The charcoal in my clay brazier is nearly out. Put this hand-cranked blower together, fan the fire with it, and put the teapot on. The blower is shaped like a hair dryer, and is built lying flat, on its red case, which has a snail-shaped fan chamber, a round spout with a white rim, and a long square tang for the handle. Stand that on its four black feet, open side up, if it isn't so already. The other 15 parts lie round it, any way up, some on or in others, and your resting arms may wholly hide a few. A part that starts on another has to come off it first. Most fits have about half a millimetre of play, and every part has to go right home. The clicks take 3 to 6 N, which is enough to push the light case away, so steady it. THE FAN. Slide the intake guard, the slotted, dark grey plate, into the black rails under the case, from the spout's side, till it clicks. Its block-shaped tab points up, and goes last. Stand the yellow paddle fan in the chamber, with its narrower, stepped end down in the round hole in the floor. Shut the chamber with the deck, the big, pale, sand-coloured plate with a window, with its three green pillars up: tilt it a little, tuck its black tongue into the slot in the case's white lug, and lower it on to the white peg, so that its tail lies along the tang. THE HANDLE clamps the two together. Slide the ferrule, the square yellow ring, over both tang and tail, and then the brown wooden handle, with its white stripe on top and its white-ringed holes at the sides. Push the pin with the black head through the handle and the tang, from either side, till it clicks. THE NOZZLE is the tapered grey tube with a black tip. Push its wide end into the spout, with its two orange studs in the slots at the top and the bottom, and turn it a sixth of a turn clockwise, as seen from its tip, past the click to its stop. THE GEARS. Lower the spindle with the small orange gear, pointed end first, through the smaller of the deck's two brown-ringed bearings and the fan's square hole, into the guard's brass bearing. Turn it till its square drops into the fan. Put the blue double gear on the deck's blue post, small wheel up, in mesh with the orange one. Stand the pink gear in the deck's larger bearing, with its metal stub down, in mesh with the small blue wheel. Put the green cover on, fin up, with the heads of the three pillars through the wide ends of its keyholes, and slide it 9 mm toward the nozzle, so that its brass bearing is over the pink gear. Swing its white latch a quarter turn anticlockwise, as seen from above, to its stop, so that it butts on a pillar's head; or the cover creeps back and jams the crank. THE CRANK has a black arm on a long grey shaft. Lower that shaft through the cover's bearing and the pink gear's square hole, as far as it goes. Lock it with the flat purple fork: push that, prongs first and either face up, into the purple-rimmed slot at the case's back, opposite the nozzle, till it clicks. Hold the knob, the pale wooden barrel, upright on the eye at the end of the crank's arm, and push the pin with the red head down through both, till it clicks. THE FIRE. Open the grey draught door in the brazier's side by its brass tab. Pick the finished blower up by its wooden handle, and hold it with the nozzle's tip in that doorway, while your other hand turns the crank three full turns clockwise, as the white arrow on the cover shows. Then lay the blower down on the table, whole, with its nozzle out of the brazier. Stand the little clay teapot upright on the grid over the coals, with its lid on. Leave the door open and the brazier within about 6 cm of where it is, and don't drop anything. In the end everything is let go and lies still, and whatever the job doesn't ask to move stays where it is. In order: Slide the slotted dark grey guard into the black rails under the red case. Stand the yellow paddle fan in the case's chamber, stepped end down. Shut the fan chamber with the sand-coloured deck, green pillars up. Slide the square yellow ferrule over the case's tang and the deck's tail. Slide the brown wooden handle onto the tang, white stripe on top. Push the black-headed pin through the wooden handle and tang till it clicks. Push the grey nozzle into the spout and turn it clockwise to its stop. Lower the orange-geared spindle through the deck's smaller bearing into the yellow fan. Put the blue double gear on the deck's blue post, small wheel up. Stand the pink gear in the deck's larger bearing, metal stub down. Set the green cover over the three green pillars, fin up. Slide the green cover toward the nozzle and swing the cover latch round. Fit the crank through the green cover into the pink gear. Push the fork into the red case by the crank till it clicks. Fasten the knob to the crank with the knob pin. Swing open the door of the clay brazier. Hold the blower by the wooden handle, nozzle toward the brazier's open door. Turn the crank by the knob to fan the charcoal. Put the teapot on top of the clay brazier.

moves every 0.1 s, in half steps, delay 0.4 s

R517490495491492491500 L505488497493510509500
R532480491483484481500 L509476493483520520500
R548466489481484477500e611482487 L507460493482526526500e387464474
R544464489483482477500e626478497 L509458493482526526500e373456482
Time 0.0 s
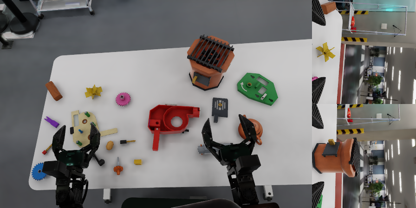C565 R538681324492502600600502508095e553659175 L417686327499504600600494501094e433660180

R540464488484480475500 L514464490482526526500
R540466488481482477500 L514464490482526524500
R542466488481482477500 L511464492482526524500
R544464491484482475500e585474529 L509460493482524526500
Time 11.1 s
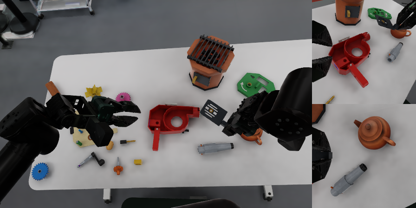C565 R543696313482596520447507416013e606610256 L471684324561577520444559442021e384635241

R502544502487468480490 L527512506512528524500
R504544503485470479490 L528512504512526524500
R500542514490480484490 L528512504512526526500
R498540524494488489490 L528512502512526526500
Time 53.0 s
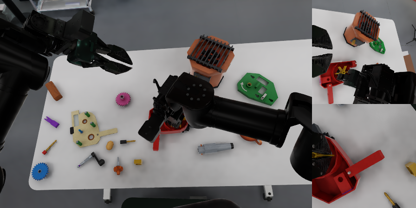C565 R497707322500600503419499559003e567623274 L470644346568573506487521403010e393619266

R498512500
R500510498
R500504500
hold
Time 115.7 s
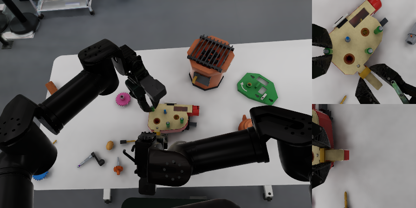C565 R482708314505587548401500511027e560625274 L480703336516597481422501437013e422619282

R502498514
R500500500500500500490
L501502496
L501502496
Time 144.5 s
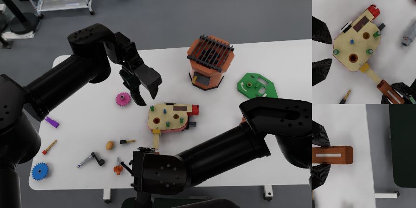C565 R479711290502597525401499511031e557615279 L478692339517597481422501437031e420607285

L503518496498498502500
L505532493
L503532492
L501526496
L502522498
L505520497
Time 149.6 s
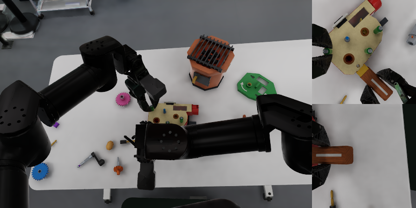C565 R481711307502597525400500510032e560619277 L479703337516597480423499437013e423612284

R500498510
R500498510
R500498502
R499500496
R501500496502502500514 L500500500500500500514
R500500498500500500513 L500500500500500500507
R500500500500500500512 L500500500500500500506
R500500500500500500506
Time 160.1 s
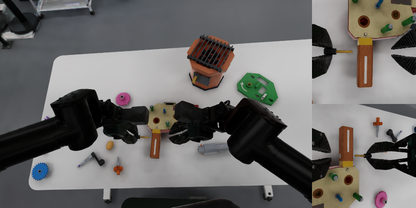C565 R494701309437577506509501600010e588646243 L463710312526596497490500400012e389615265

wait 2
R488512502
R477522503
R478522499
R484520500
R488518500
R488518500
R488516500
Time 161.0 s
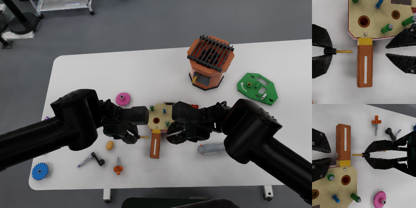C565 R491703310436577506510500600010e587647243 L463710312526596497490500400012e389615265

R490514498
R490514498
R492514499
R492514497
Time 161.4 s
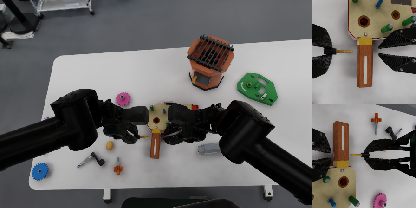C565 R489706310436577506510500600010e584649244 L463710312526596497490500400012e389615265

R496508499
R498504498
hold
hold
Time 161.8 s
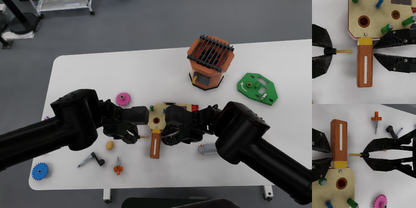C565 R487708310436577506510500600010e583649244 L463710312526596497490500400012e389615265

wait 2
L500500500504498503490
L500500500507498507490
L507498497505500505490
L504498499
L506500501
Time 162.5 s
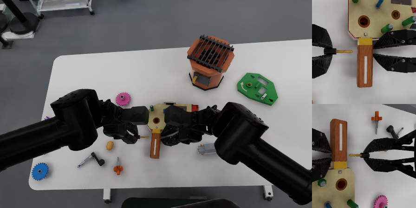C565 R487709310436577506510501600010e582649244 L463710313525597498492501400012e389615265

L512500502
L512498500
L512498500
L514498500
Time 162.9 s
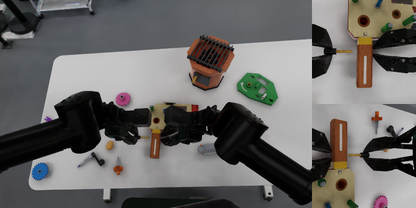C565 R487709310436577506510500600010e582649244 L463710312523597500492502400012e390615265

L514500498
L512500500
L514500498
L514500498
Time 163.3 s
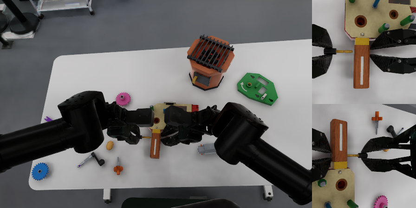C565 R487709310436577506510501600010e582649244 L466710312523597500491502400012e391615266

L510500500
hold
hold
hold
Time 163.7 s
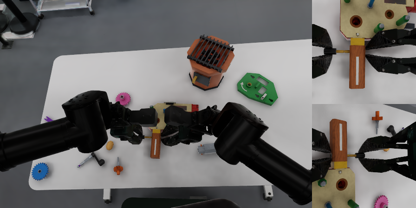C565 R487709310436577506510501600010e582649244 L468710312523597501491503400012e392616267

L508502499
L516502498
L521500497
L519500497
L519500497
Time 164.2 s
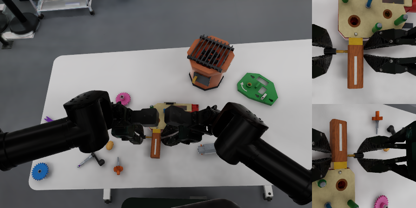C565 R487709310436577506510500600010e582649244 L469710312523597501492503400012e393616268

L512500498
hold
hold
hold
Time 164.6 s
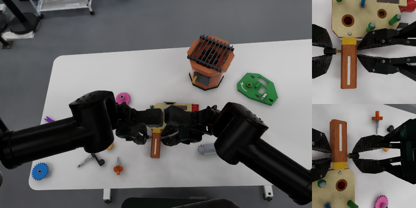C565 R487709310436577506510500600010e582649244 L473710312523597501491503400012e395617269

L492500499
L486500500
L482500501
L488500500
L488500500
L484500502
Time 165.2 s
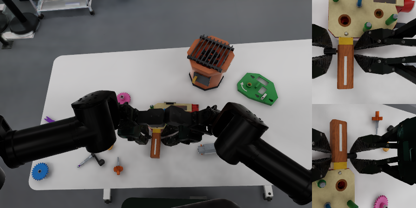C565 R487709310436577506510500600010e582649244 L473710312523597501492503400012e396617269

L480500501
L488500500
L488500500
L486500502
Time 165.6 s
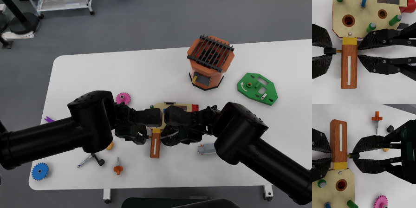C565 R487709310436577506510500600010e582649244 L471710312524597501492503400012e394617268

L479500503
L486500502
L486498502
L486498502
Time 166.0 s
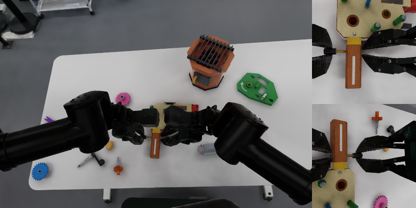C565 R487709310436577506510500600010e582649244 L469710312524597501492503400012e393616267

L481498503
L490498502
L490498498500504502490
L489496494500508502490
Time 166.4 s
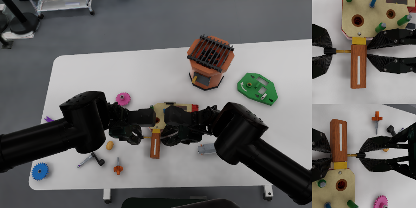C565 R487709310436577506510500600010e582649244 L466710312523597501492502400012e391616266

L490496496500506500490
L494498499
hold
L496500501
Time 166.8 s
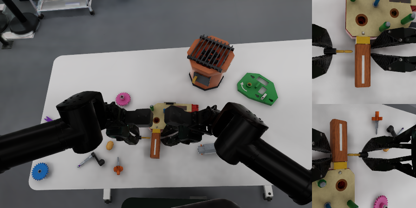C565 R487709310436577506510500600010e582649244 L464710311523597499489502401012e390615266

L496500501
hold
hold
hold
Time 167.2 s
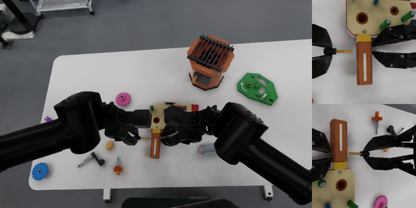C565 R487709310436577506510500600010e582649244 L464710311523597499488502401012e389614265

hold
L499500504504498501490
L501502508510494502490
L501502504508496501490
L505500497
L508500501
L514500500
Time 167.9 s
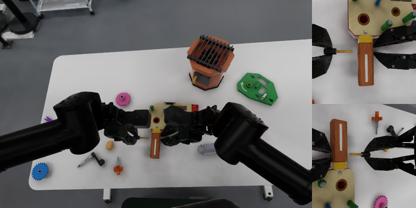C565 R487709310436577506510500600010e582649244 L463710313522597503490505401012e389614265

L514500500
L514500500
L516500498
L516500498
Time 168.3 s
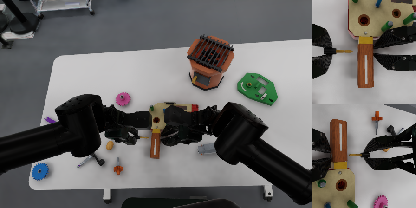C565 R487709310436577506510500600010e582649244 L464710312522597504490506401013e389615265

L514500498
L516500498
L514500498
L510500498
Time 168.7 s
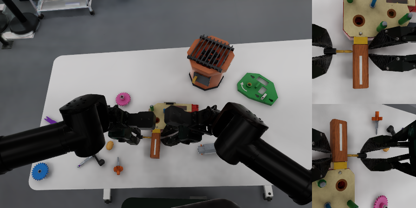C565 R487709310436577506510500600010e582649244 L466710312522597504490506401013e391616266

L504502499
hold
hold
hold
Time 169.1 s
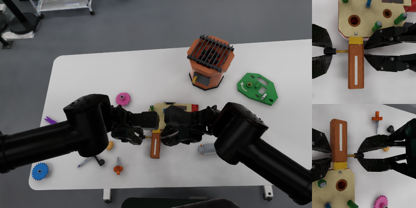C565 R487709310436577506510500600010e582649244 L468710312522597504490507401013e392616267

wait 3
L508500499
L514500498
L520498499
L516500498
L519500497
L510500498
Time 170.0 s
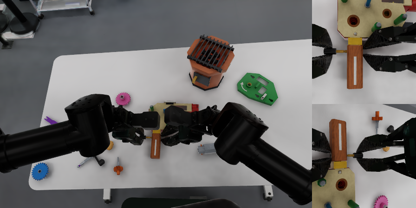C565 R487709310436577506510501600010e582649244 L470710312522597504490507401013e393617268

hold
hold
hold
hold
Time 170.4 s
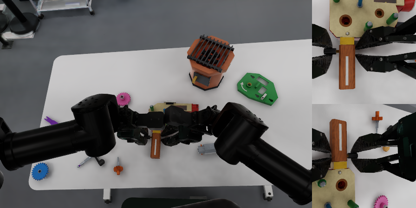C565 R487709310436577506510501600010e582649244 L473710312522597504491506401013e395618269

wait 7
L496500499
L490500500
L486500500
L482500501
L480500501
L480500501
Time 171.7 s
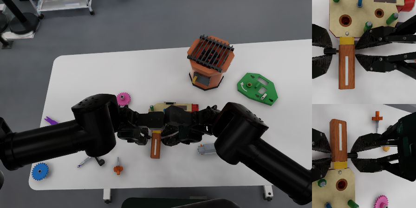C565 R487709310436577506510500600010e582649244 L473710312523597504490507401013e395618269

L480500501
L480500501
L480500501
L480500501
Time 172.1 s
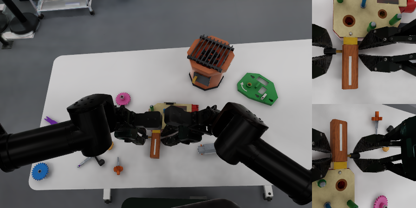C565 R487709310436577506510500600010e582649244 L470710312523597504491506401013e393617267

L482500501
L482500501
L486500502504502499490
L488498502509502497490
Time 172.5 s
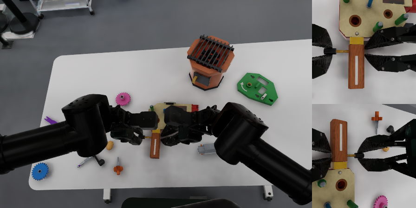C565 R487709310436577506510500600010e582649244 L467710312523597504491506401013e391616266

L492500501513504496490
L498500500515504496490
L499502496509502497490
L499502494
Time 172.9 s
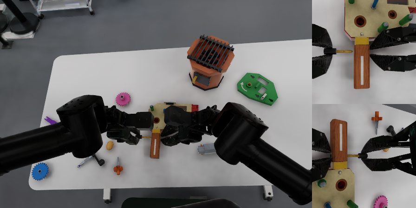C565 R487709310436577506510500600010e582649244 L464710313524597507490509401013e389616264

hold
hold
hold
L498498502500500502490
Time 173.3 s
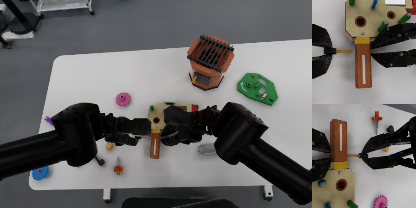C565 R487709310436577506510500600010e582649244 L464710312526596512489516402012e386616261

L498498502497498504490
L506498501
L512498500
L508498499
L510498502
L512500500
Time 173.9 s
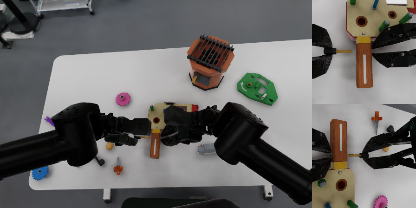C565 R487709310436577506510500600010e582649244 L465710312525596512489515402012e387616262

L510500500
L510500500
L512500500
L510500500
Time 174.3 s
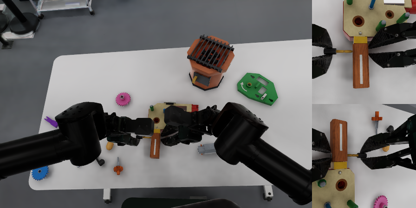C565 R487709310436577506510500600010e582649244 L467710312524596512489515402012e388617263

hold
hold
hold
hold
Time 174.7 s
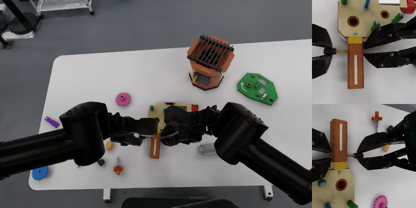C565 R487709310436577506510500600010e582649244 L469710312525596512489515402013e389617264

hold
hold
L506500499
L514500498
L521500497
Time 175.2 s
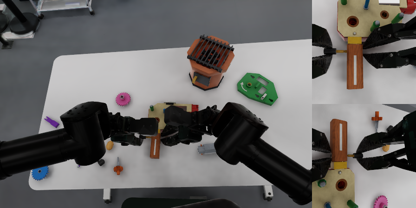C565 R487709310436577506510500600010e582649244 L469710312524596512489515402013e390617264

L519500497
L521500497
L512500498
L506500499
hold
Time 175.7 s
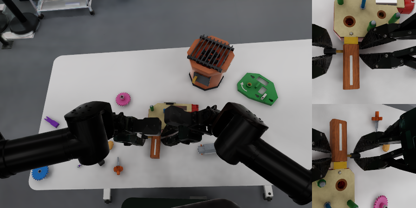C565 R487709310436577506510500600010e582649244 L472710312524596512490515402013e392618266

hold
L506500499
L506500499
L504500499
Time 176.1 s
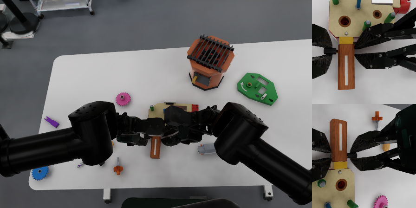C565 R487709310436577506510500600010e582649244 L473710312524596512490515402013e393619266

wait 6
L496500499
L490500500
L486500502
L482500501
L480500501
L480500501
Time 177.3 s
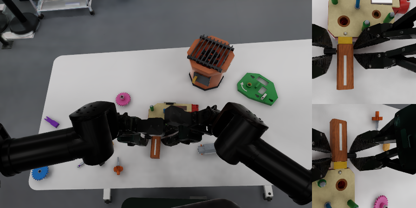C565 R487709310436577506510500600010e582649244 L473710312525596512490515402013e393619266

L482500501
L482500501
L482500501
L482500501
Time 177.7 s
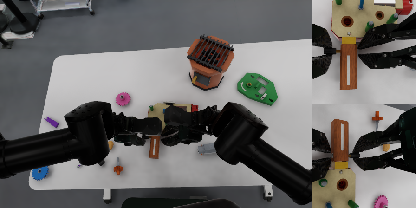C565 R487709310436577506510500600010e582649244 L471710312525596512490515402013e391618265

L482498501
L482498501
L482498501502500498490
L482500501504502499490
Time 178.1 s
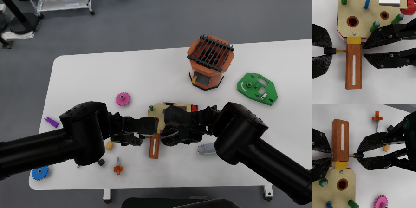C565 R487709310436577506510500600010e582649244 L468710312525596512490514402013e389617263

L486502500
L496502499506504499490
L498500500513506496490
L497502495509504497490
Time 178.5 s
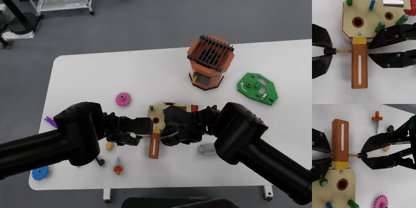C565 R487709310436577506510500600010e582649244 L464710313525596513490516402013e386616261

L495504493
hold
hold
hold
